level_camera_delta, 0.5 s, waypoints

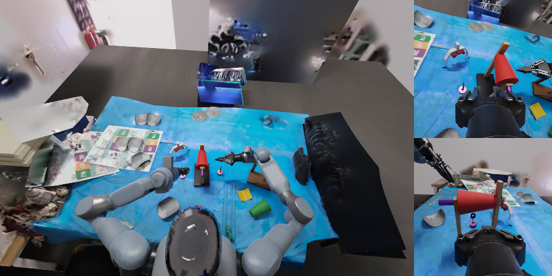R 93 1044 642, -89 42 15, 14 -4 99, 0. L -93 970 532, 27 77 58, 96 -26 -11, 35. Camera 1242, 2 79 62, 100 -3 0

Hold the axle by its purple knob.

R470487538497507523500 L557513490480496487501
